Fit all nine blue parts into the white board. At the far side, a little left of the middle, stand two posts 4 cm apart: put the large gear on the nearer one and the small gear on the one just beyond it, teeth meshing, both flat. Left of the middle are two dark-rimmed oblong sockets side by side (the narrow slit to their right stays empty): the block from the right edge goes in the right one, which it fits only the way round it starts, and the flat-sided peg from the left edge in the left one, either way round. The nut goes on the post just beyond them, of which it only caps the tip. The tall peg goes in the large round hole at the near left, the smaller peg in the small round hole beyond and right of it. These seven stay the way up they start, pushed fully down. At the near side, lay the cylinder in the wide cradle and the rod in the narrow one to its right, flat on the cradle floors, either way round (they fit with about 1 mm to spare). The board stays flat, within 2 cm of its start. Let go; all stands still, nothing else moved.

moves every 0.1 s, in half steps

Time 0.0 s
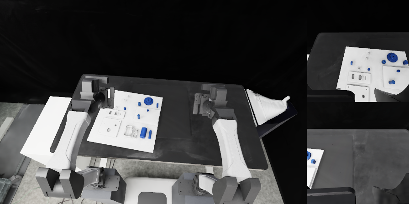C556 R573677365506570571600501491072 L442676373507565576599502489074

L523516513497504501478
L545530523496510502478
L563546536494514501490
L570562543489514502509
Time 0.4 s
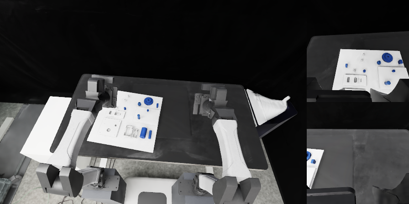C556 R573677365506570571600501491072 L449677376512565575598503482053

L564570544487510501500
L564570544489510502500
L564564544491510503500
L564560544492510502500
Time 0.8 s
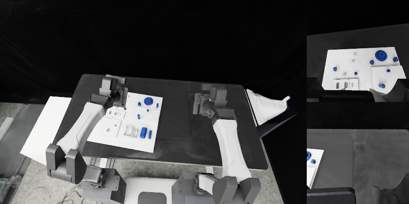C556 R573677365506570571600501491072 L460686382518569570596503473052

L566558545492510502500
L568556546492510502500
L569554545494510501500
L569558545493510500500
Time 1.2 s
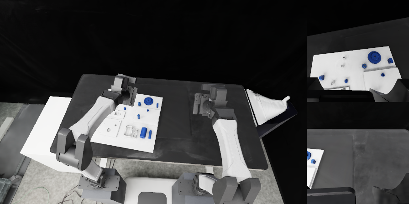C556 R573677365506570571600501491072 L470694388523571566594502465052

L570562543492510502500
L570562543492510502500
L572564540492512502500
L567560534490512500500
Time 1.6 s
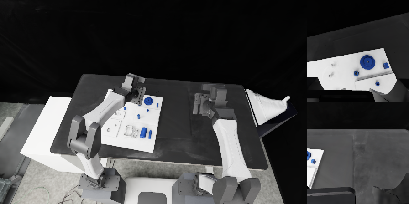C556 R573677365506570571600501491072 L481701395526573563591502459052

L557556530490512500500
L547552523492510502500
L535544512492508502500
L532544507492508502500
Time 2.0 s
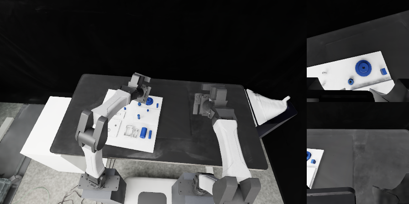C556 R573677365506570571600501491072 L487704399528574561590502456052

L528546509492506502500
L526548508492506502500
L523548506492506502500
L522546503492506502500
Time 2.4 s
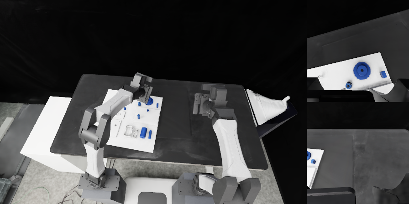C556 R573677365506570571600501491072 L489707401528575560590502456052

L521544505492506502500
L523542506493506500500
L522544503492506502500
L520540499492506502500
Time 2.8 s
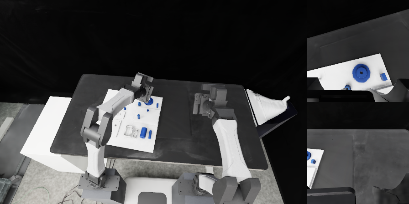C556 R573677365506570571600501491072 L490708403529575560589502455052

L517538497492506502500
L513534495493504503500
L512534493493504503500
L512534493493504503500
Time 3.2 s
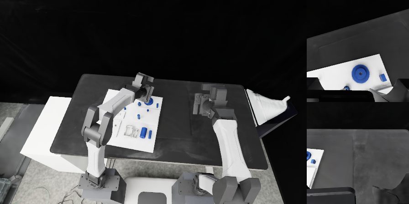C556 R573677365506570571600501491072 L491709403529575560589501455052

L511534495493504503500
L506532495493504503500
L503522495
L502508497
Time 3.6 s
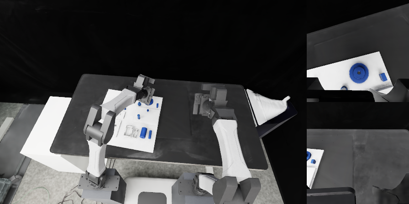C556 R573677365506570571600501491072 L492713403529577557589501454052

hold
hold
hold
hold
hold
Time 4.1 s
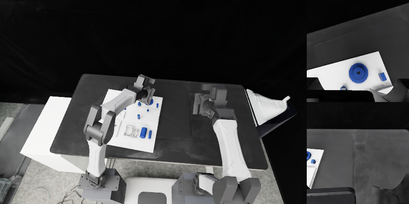C556 R573677365506570571600501491072 L492713403530577557588501453052

L508516513
L516526523
L516530526
L516528526
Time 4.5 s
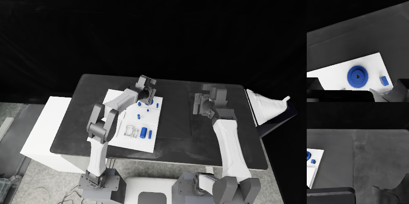C556 R573677365506570571600501491072 L494716405530577557588501453052

L513520523
L512510528
L512508525
L510508521
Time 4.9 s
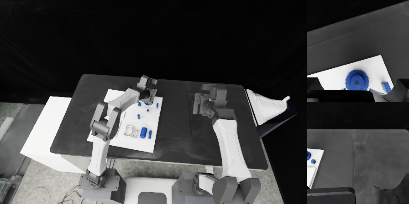C556 R573677365506570571600501491072 L495720408530577556588501452052

L508510517
L508512517
L508512517
L506510516
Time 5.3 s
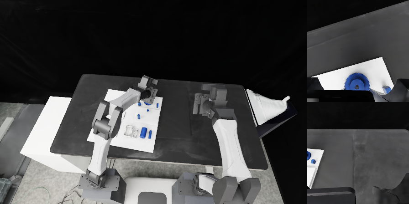C556 R573677365506570571600501491072 L496722409530577556588501452052

L505504511
L502500508
L503498507
L503498507
L503498507
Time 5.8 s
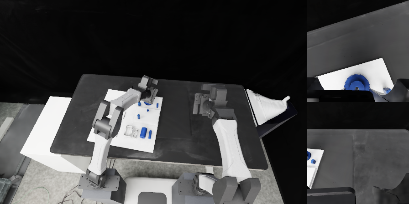C556 R573677365506570571600501491072 L497723410530577557588501452052

L501498506
hold
hold
hold
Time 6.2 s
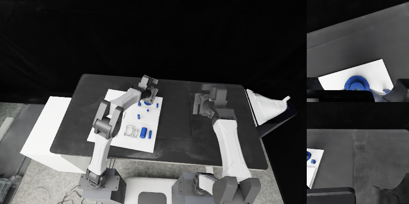C556 R573677365506570571600501491072 L497722411530577557588501452052

hold
hold
hold
L498500499498498499460
L498502499498498499460
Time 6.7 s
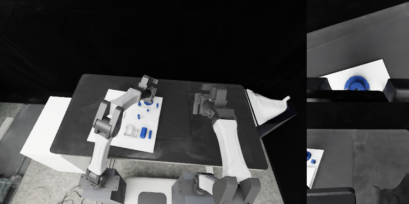C556 R573677365506570571600501491072 L497722411530576557588501452033

L498502499498498499462
L498502499498498499471
L498502499498498499472
L498502499498498499472
L498486499
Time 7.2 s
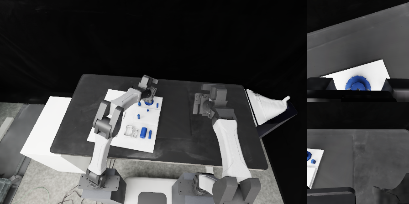C556 R573677365506570571600501491072 L497722411530576557588501453029

L498472499
L497452498
L496440495
L492432490
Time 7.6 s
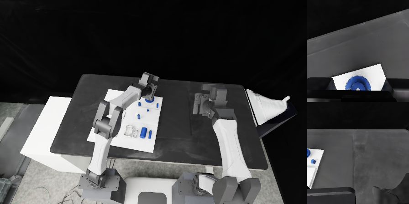C556 R573677365506570571600501491072 L498716413531575558588500453029

L490426486
L459440482495496504490
L428454477495490504490
L432468475495490504490
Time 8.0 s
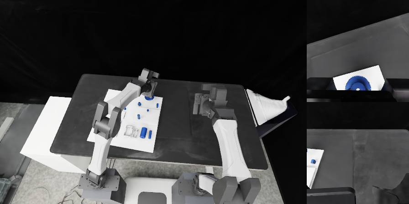C556 R573677365506570571600501491072 L496711413529576558589500454029

L410470479498486503490
L402472484499482502490
L392476484500480500490
L415474490503484499490
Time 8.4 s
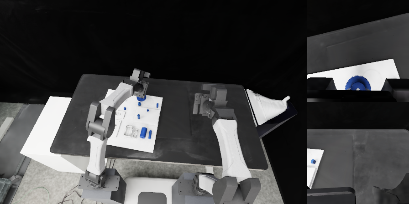C556 R573677365506570571600501491072 L483712411523579557593500462029

L417472494506484499490
L419470498508484498490
L407470497508482498490
L421466502509484497490
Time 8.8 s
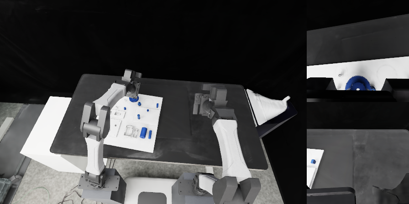C556 R573677365506570571600501491072 L471713410518580557595500470029

L426468502511484498490
L437470500511486498490
L442474497510488500490
L451472498510490500490
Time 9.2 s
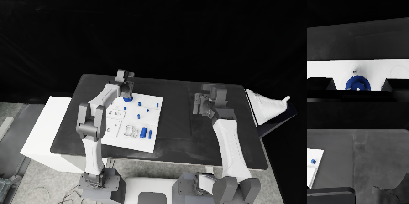C556 R573677365506570571600501491072 L462714411514580559597500477029

L462480498511492498490
L474484499511496498490
L479486498510498500490
L483480500510498500490
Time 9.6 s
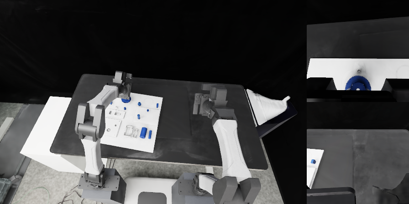C556 R573677365506570571600501491072 L459716411513579559598500479029

L483480500510498500490
L484486499508498498490
L483492496507498500490
L483494496507498500490
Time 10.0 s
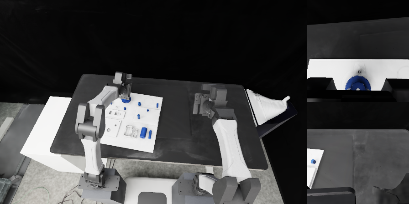C556 R573677365506570571600501491072 L459718411513579560598500479029

L482492498507498500490
L483488496506498499490
L483488493
L483488493
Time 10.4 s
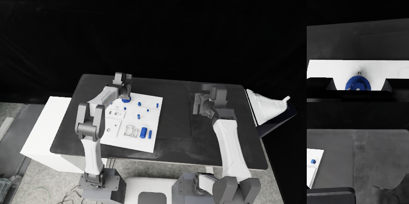C556 R573677365506570571600501491072 L459718412513578562598500479029

L483488493
L484488491
L487488491
L490490493
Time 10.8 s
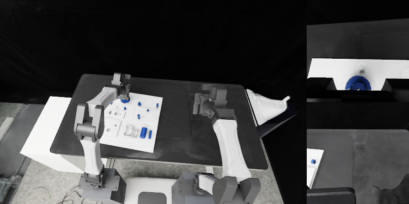C556 R573677365506570571600501491072 L457718411512577562598500480029

L497490498
L501490498
L501490498
L503494499
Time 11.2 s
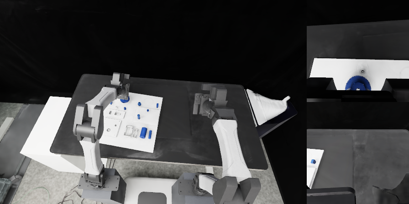C556 R573677365506570571600501491072 L457716411512577563598500480029

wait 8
L501506498
L502510497
L502514497496502502490
L502518497
L501520498
L499524497494500501490
L501530496
L499536494
L500544493
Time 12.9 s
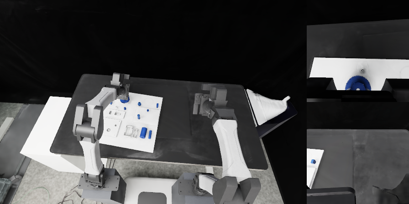C556 R573677365506570571600501491072 L457717410512577562598500480029

L499546494
L503544499
L501550496
L500556493493500503490
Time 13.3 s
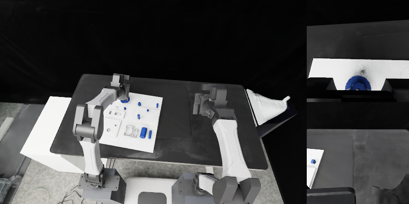C556 R573677365506570571600501491072 L457718411513576564598500480029

L500560490491500503490
L498558489491500503490
L495560489491500503490
L495564489488500504490
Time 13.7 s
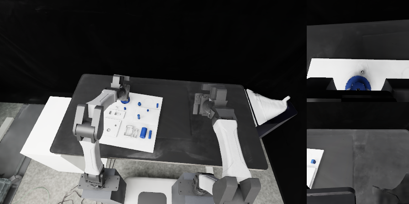C556 R573677365506570571600501491072 L457720411513575565598500480029

L498562489488500504490
L498558489488500504490
L498552489489500505490
L496550488489500505490
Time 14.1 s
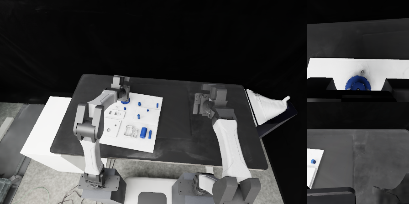C556 R573677365506570571600501491072 L457721411513575565598500480029

L496550488489500505490
L495550489489500505490
L495544489491500503490
L496538488491500503490
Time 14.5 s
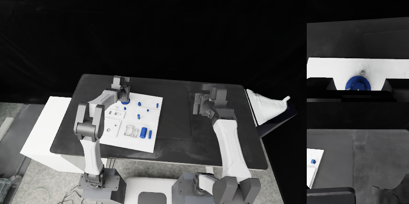C556 R573677365506570571600501491072 L457722411513575564598500480029

L496538488491500503490
L497520493494500501490
L501502498500500500490
L501502498500500500520
L501504498500500500520
L499504497500500500519
hold
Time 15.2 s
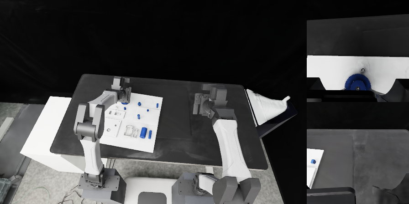C556 R573677365506570571600501491072 L457724410513576563598500480049

L500492507
L500492507
L500492507
L501474503
L499456497
L498434492
L497412486
L521406473503506499484
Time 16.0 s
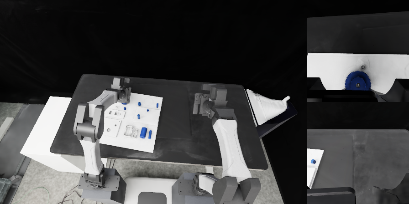C556 R573677365506570571600501491072 L457723408513578561598500480043

L547402467506512499484
L571416464506518499500
L581438463504522501506
L571454464502520501500
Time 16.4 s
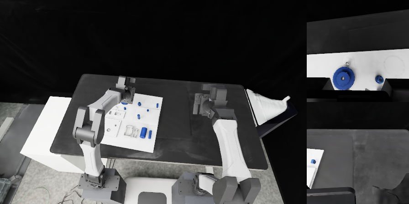C556 R573677365506570571600501491072 L467717403518579559596500471033

L555460470502516501500
L536458476504510501500
L530460484506508499500
L525462488506506499500
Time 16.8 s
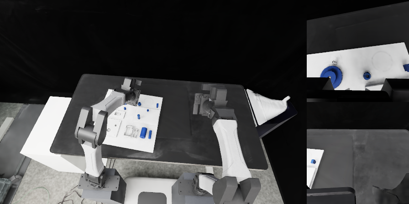C556 R573677365506570571600501491072 L474717400521580557594500465033

L523466491506506499500
L521468490506506499500
L520470492506506499500
L522472493506506499500
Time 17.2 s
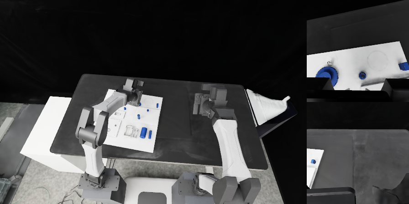C556 R573677365506570571600501491072 L476717399523580556593500463033

L522474493504506501500
L518474495504504501500
L514474497
L507474500
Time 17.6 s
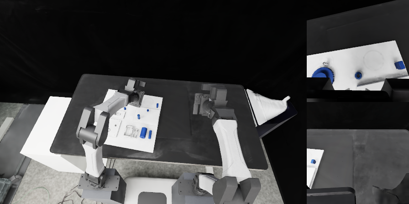C556 R573677365506570571600501491072 L479717398524580556592500461033

L504474501
L503474502
L504474501
L502474501
L503474502
L501474506
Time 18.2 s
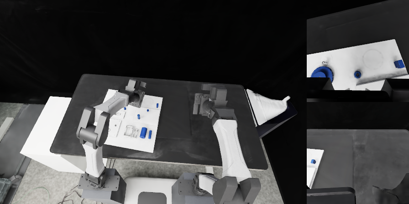C556 R573677365506570571600501491072 L479717397523580555592501460033

L501474506507500497500
L501480506
L501488503
hold
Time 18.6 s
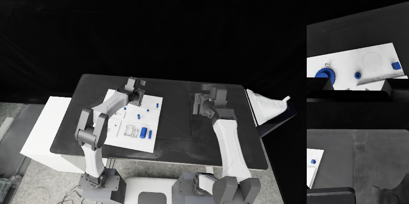C556 R573677365506570571600501491072 L479714398524578557592501460033

L501506503
L501506503
L501506503
L501506503
L502506501
L502506501
L501506503
L501504503
L502504501
L502504501
L502504501
L500506500
L500506500
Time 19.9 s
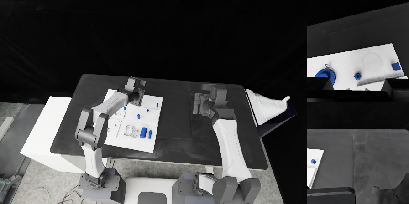C556 R573677365506570571600501491072 L479713398524578558592501460033

L498506499
L498506499
L498506499
L500520510
L504530519
L505534521
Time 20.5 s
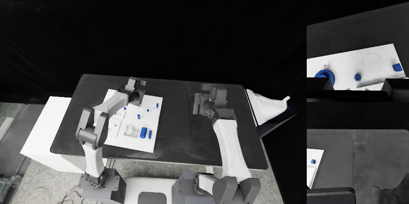C556 R573677365506570571600501491072 L480716399524578557592501460033

L506530523
L507518525
L510508528
L508504527
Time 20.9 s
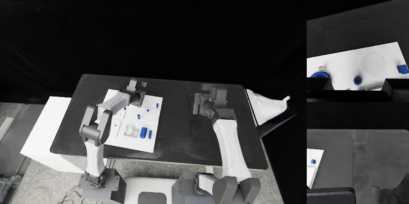C556 R573677365506570571600501491072 L480720401523579556592501460033

L506508523
L505510521
L506514519
L505512518
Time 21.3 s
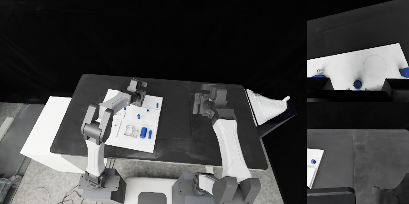C556 R573677365506570571600501491072 L481722402524579557592501460033

L504506515
L503500514
L503496514
L504496512
